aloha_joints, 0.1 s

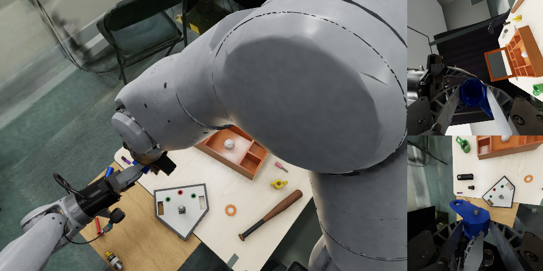R joints 59 -99 -69 -112 -92 1 -23, 382 -23 294, 18 14 -97, -89 -39 -22, 42. L joints 43 -40 -5 -87 63 -24 50, 382 -18 289, 10 -99 14, 28 -10 -95, 42. Camera 91 -19 902, 41 -23 -88, -48 -88 0
[0.757, -0.704, -0.092, -1.511, 1.102, -0.414, 0.872, 0.54, 1.026, -1.723, -1.212, -1.957, -1.598, 0.019, -0.409, 0.54]

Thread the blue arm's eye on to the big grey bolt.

[0.757, -0.703, -0.092, -1.511, 1.101, -0.415, 0.873, 0.00, 1.027, -1.723, -1.213, -1.961, -1.599, 0.019, -0.406, 0.73]
